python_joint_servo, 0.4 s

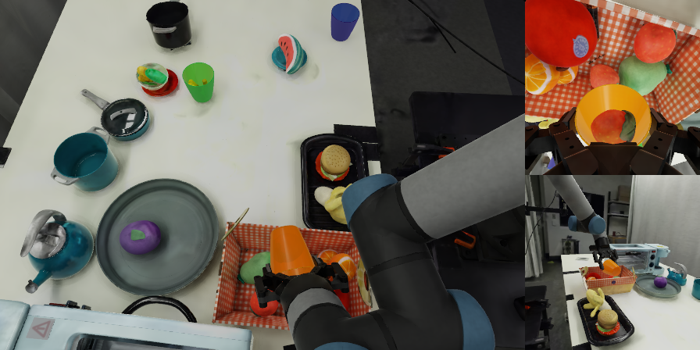R joints -163 -73 123 -137 -126 -85, 451 129 128, 14 -57 -81, 97 24 0, 74. Camera 499 274 750, 2 -46 -89, -100 -7 1
arm.servo_j([-2.838, -1.275, 2.140, -2.388, -2.203, -1.490])
arm.gripper.move(0.074)

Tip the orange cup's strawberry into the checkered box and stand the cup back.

arm.servo_j([-2.753, -1.176, 2.113, -2.337, -2.422, -1.340])
arm.gripper.move(0.034)
